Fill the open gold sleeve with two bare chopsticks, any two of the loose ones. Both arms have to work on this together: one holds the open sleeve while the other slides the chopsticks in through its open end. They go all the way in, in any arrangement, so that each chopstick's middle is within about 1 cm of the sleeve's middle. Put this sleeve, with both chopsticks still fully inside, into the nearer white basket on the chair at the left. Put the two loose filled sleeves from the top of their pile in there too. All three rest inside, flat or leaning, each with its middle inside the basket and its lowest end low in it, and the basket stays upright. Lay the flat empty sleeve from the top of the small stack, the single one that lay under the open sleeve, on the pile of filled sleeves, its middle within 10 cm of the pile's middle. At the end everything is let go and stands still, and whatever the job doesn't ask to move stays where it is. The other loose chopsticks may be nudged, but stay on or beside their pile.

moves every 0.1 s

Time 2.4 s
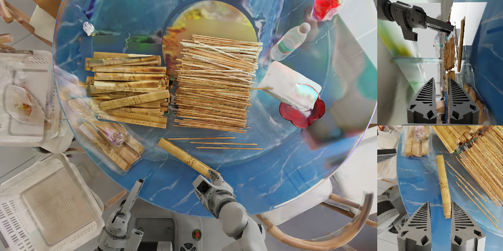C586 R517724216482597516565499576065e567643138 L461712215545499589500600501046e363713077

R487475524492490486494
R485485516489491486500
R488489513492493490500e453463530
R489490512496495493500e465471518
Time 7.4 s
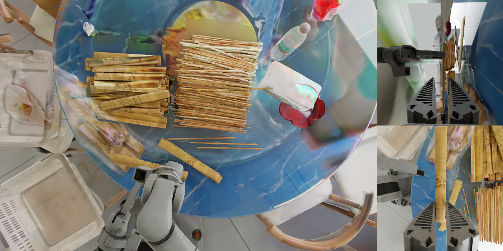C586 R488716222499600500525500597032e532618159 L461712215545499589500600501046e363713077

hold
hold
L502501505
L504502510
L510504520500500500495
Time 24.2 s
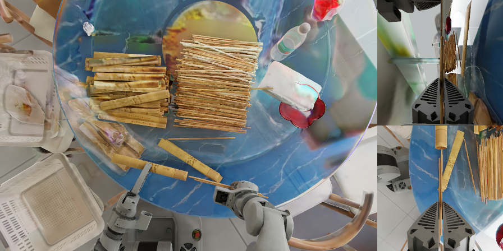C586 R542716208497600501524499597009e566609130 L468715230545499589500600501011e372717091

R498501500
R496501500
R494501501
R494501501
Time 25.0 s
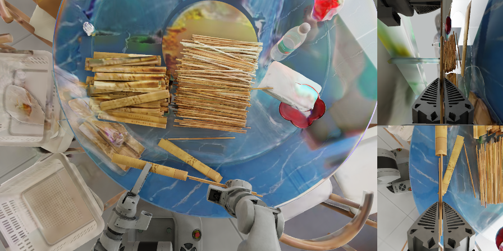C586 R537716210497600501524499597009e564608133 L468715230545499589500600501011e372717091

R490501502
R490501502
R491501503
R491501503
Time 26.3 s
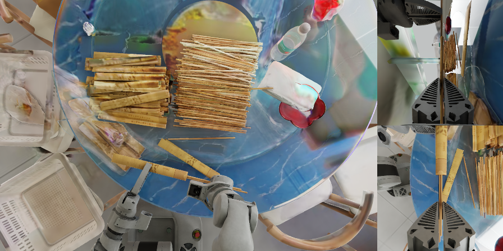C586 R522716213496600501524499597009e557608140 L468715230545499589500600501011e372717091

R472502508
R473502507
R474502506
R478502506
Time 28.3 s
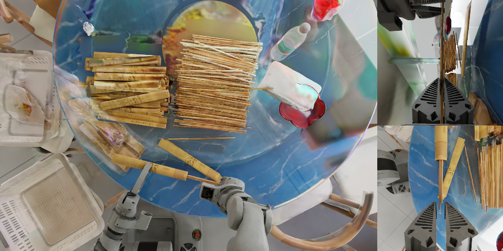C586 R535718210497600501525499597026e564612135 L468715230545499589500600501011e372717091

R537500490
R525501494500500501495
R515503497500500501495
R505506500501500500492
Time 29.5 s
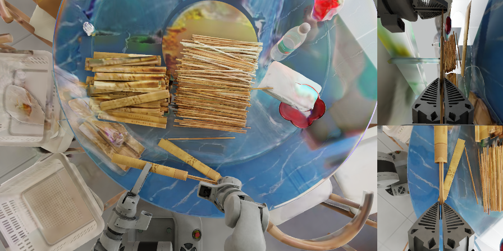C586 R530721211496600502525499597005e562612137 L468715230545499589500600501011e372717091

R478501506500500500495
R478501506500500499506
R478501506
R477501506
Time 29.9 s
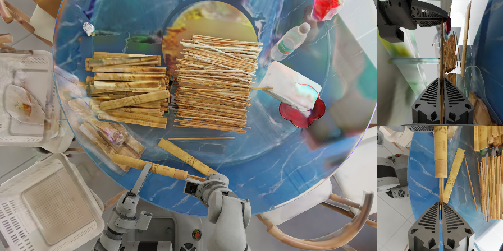C586 R520720214496600502525499597005e557612142 L468715230545499589500600501011e372717091

R477501506
R477502506e487507514
R478502506e487508514
R481503504
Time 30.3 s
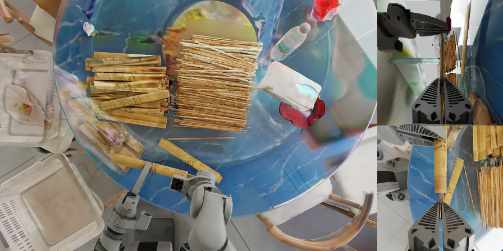C586 R511720217496600502525499597005e551613147 L468715230545499589500600501011e372717091

R481502504
R485501504
R489501503
R490501502
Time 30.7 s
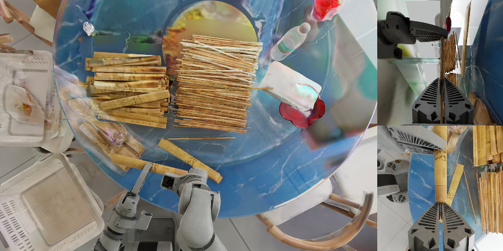C586 R505720218497600502525499597005e547614151 L468715230545499589500600501011e372717091

R491501502
R495501501
R497500500
R498500500
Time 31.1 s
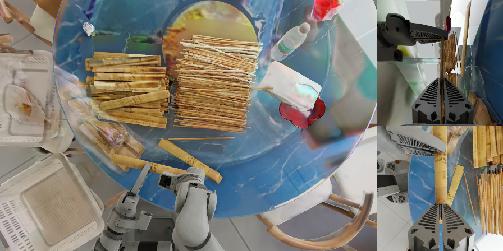C586 R504721218497600502525499597005e546614151 L468715231545499589500600501011e372717091

R498500500
R498500500
R498500500
R498500500
R498500500
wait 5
R498500500500499501514
R498500500500499501511
R498500499500499500507
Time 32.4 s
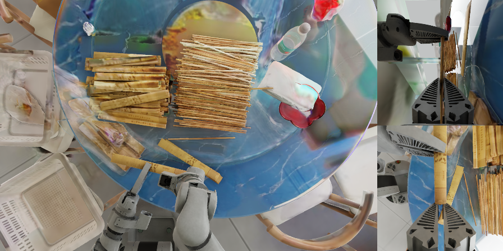C586 R504721219497600502525499597013e546614151 L468715231545499589500600501011e372717091

hold
hold
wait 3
R506500502 L495500501
R512500503 L489498503
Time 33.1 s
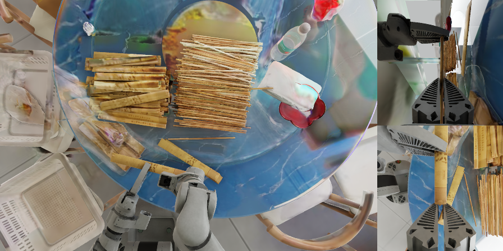C586 R504721219496600502524499597014e545614152 L467714231545499589500600501011e370717091

R512497517504505498508 L471496505
R507493530508509495507 L457496507498499500500
R498492541512513492513 L447496498496497501500
R492492547514516490511 L441496489494495502500
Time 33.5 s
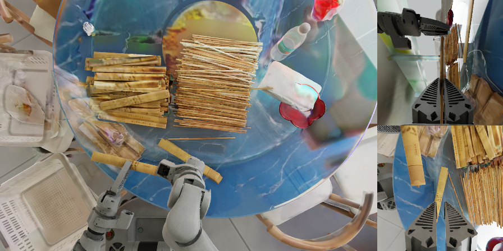C586 R504717233504599515537484591026e539616155 L449710232543501590501600499011e361712086

R490493547515517490515 L440498481491494502500
R490494546515517491511 L440499478490493502500
R489497545514517497515 L441500477490493502500
R486499545514517502511 L440501477490492501500
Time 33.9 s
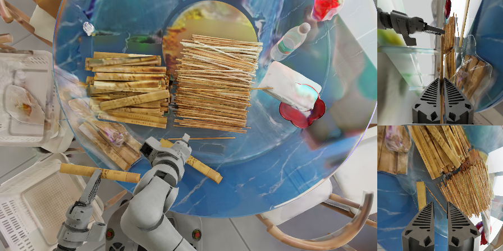C586 R498713253516592535556462574044e524625163 L424706225533512593499599487011e350703073

R486501544513517509508 L440505477489492501500
R484503544513516514500e489523504 L440509477487492500500
R485505544514516519500e510521501 L440513479486492500500
R482500546515514523500 L440516480486492500500
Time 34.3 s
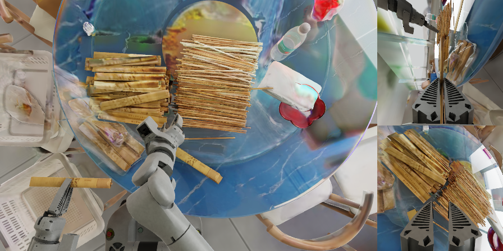C586 R488712272504586550579466551049e521635164 L398708218523528593501596471011e345694060

R487503540514513525500 L439519482486491499500
R487506536513511526500 L439522483485491498500
R488508534513510527500 L439525484484491498500
R488508533513510527500 L439528486484491498500
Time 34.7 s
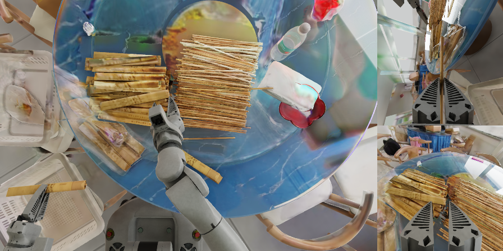C586 R479712288482571568594492534049e534648161 L374716211513546588507588453011e342688054

R488509531512510526500 L441531484484491498500
R487510530511509525500 L443534481484491498500
R488518527507506517500e490539494 L450539476484493498500
R491525524504504510500e477532499 L455544472484494498500
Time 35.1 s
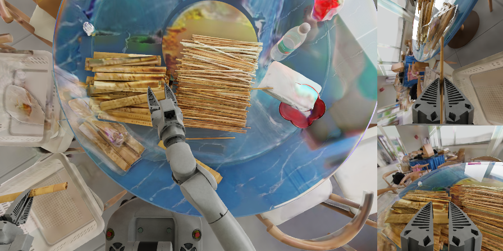C586 R474714301471553580596516524049e536663158 L353729203506564577515575436011e340683053

R491529516501501504500 L465548467484496498500
R493525512 L472551464485498498500
R496518507 L480553461486499497500
R498515502 L486554458486500497500e496483491
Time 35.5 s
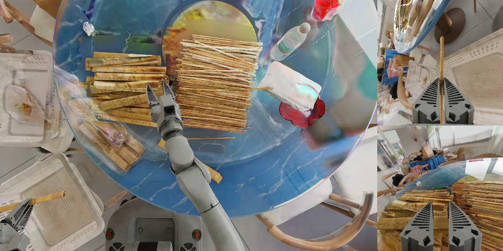C586 R472722305470552580595519523049e528668159 L344749190507577563519561423011e339679051

R500509500 L491554457487501497500e496483491
R501504499 L493553457488502498500
R498501499 L496555457489502498500
R496501499 L497554458489502498500
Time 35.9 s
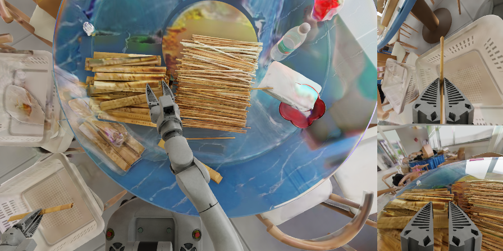C586 R471724305470552580595519523049e527668159 L342770174511586550518548414011e338676049

R494501500 L495556463489501498500
R493501499 L493558468490501498500
R494501499 L491560478491502499500
R494501499500501499500 L489561486491502499500e490508533
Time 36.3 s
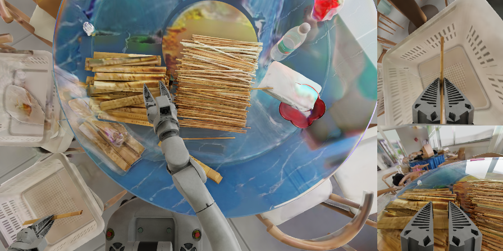C586 R469724305470552580596518523049e526668159 L342792162515591538518536408011e337677052

R494501499 L488557496493502500500e491511539
R493500499 L487553501494501500500
R493500499 L488542504496501500500
R493500499500501500500 L489531507
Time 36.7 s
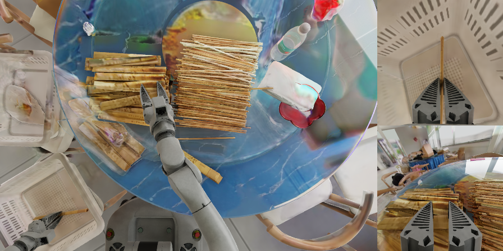C586 R466724304471553580596518522049e524669159 L340815159518594529516526405011e335683067

R494500500 L492522506
R493500499 L495517504
R494500499501501500500 L496508502500499501514
R494500500 L497501501500499501513
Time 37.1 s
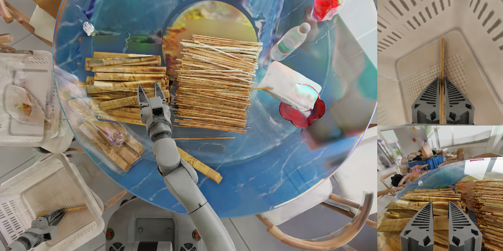C586 R463724304473552581596518521049e523669159 L339822161518594529515527405018e336686071

R493501499 L496499499499500500520
R494500499500501500500 L496499498499500500514
R495500499 L497498499499499500520
R493500499 L498498499500499500514
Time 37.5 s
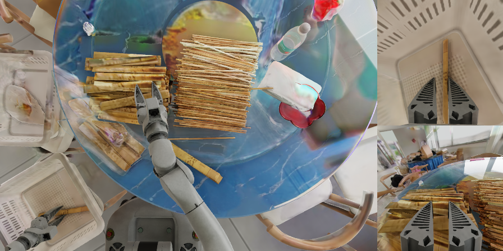C586 R461724304473552581596518520049e521670159 L339821161518594529515527405043e336686071

R493500500 L497498498500499501520
R494500500500501499500 L497498498499499501514
R495500500 L497499498499499500520
R494499499 L496499498499499500514
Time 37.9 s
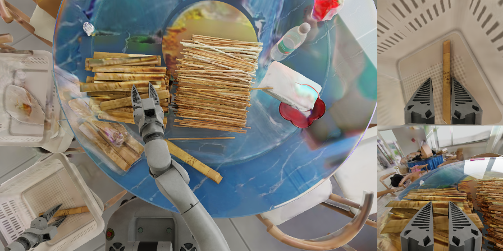C586 R458724304474552581597518519049e519670159 L339821161517594529515527405067e336686071

R495499500500501500500 L496498499499499500519
R494499500e491504499 L497498499499500500513
R494500500 L497498499500500501507
R495506497499501499500 L498499499
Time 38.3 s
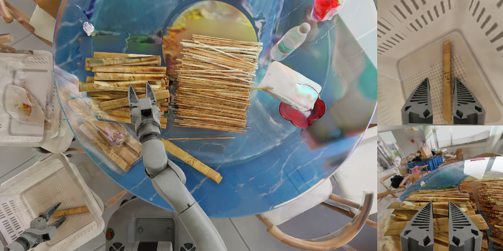C586 R456723304475552582597519518049e517671159 L339820161518594529515527405082e336685071

R495503498 L497500498
R494501499 L496501498
R498497500 L495501499
R502493500 L496500499
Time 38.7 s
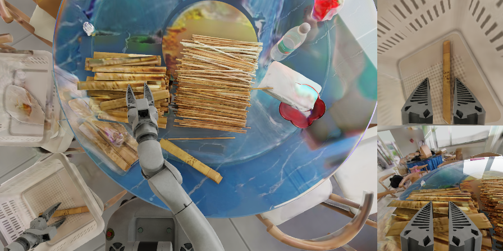C586 R454723303476552582597519517049e515671159 L339820161517594529515527405082e336685070

R502493500 L498500499
R502495501
R501497501
R502497501
R502497501
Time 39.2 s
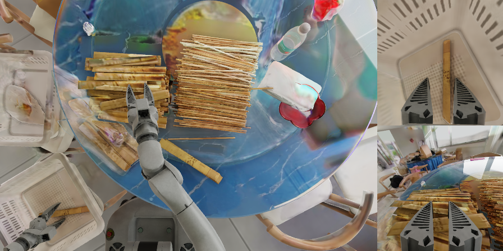C586 R455722303475552582597519517049e516670160 L338820160517594529515527405082e336685070

R501497501
R501498501
hold
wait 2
R507501500500502500500 L500493500
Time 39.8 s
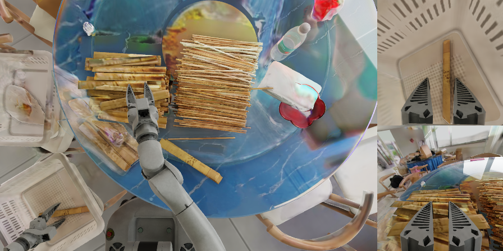C586 R455722303476552582597518517049e516670160 L338819160517594529515527405082e336685070

R514501501500503500500 L500486500
R512506500 L501475500
R507512499500502500500 L501467500500499500500
R502510499 L503460502502497503495
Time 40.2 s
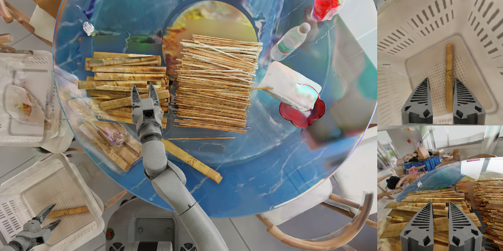C586 R459723304479552583597518514049e518671159 L337808162515594531516528405082e335681065

R500507498 L506457503504496505495
R498504499 L508450504506494508492
R495504499 L508443507507491511492
R493504499 L508441515509491510492
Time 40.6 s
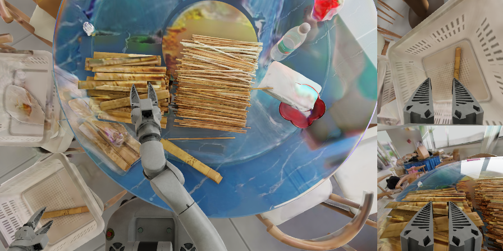C586 R458723304479552583597518514049e517671159 L339785167499591540521540411069e336676054

R493503499 L505441524511491509492
R494502499 L499445534511492508492
R494502500 L497449541511493506492e494502516
R494502500 L494451550512495506492e491502524
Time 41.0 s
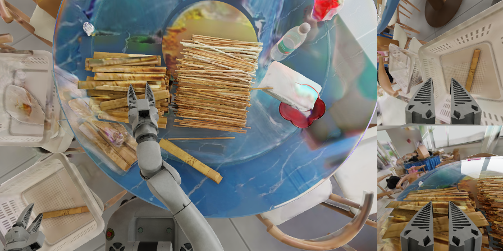C586 R456724304479552583597518514049e514671159 L337764180484584553525555420056e336677055

R494501500 L491454554513496506492
R494500500 L491455557513497505492
R494500501 L492455559513497504492
R494500501 L496456560512499503492
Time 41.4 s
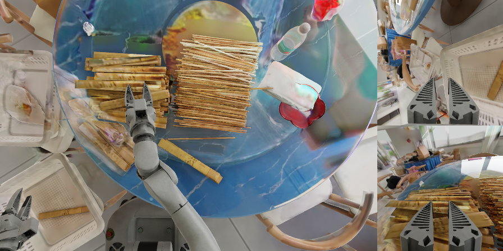C586 R453724304479552582597518513049e512671159 L335748201477573565525569432043e334680067

R493499500 L500456561512501503492
R493499500 L507458561512503503494
R494500501 L513459561511504502500
R494500501 L519461560509506501500e496496541
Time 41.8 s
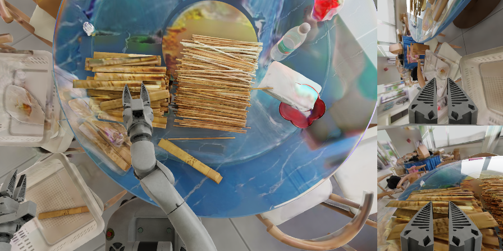C586 R451724304479553582597518513049e510671159 L340734224478562575520578441036e333681082

R492499500 L523461560509508501500
R492499500 L528462559509510501500
R493500500 L533465557508511500500
R493500501 L535467556507512500500
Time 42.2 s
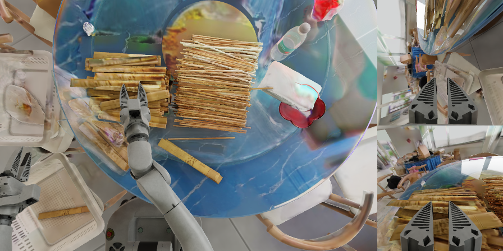C586 R449724304479553582597518513049e507671159 L352723245489555583512584446036e333681097

R492499501 L537467555507512500500
R492499500 L538467555507512500500
R492499500 L539468555507512499500
R493500500 L539472556507512499500
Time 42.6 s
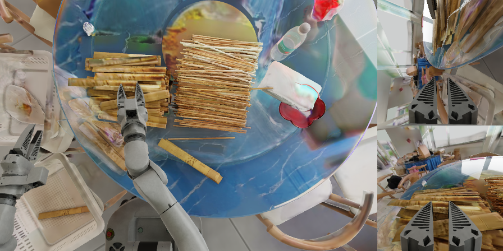C586 R446724304479553582597518513049e504670159 L368715266503548587503587451036e337680112

R492499500 L541477557506511499500
R492499500 L541489556505509499500
R492499501 L539498556505506499500
R497494500 L533511548503503499500
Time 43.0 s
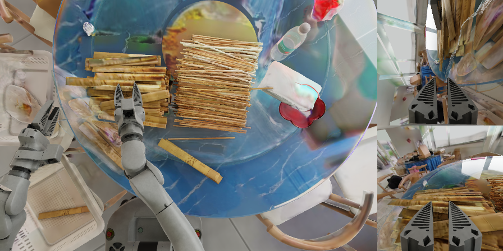C586 R444723304479552583597518513049e503670159 L383716287513544589499590456036e345681129

R500488498 L529517542
R510484495500499500500 L521514529
R516482493499498500500 L515507519
R527486492499497500500e537502500 L507502509
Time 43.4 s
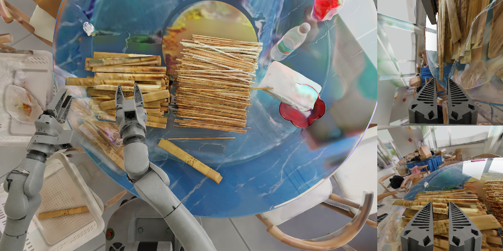C586 R446718302478553582597518515049e510669160 L390721296513543589499590456036e354682138

R533490492499496500500e540503497 L504499503
R538502488497495499500 L502498501
R536500488497495499500 L501499501
R535496490498495500500
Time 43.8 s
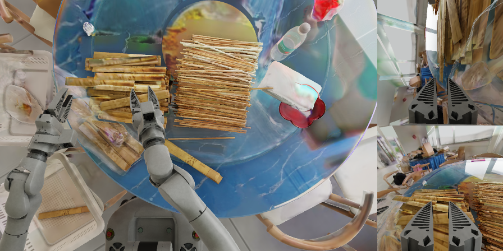C586 R461715297472555579596518522049e527668159 L390721297514543589499590457036e354682139

R534493490499495500500
R536493490499495500500
R535493490498495500500e527498491
R536493490498496500500e524497491
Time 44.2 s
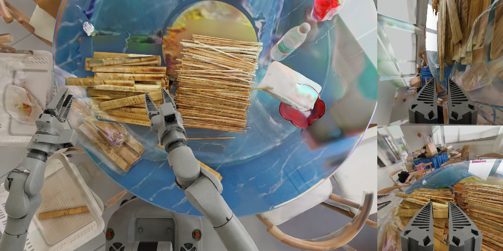C586 R474710294466556576594518529049e539666156 L391721297514543589499590457036e354682139

R534502487498495499500
R526509494498496499500
R519514502499497499500
R508516506
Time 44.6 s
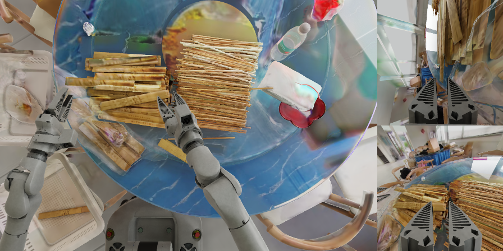C586 R483714292463558572593518533049e544665154 L391721297514543589499590457036e354682139

R500514507
R496508504
R497505500
R498504499
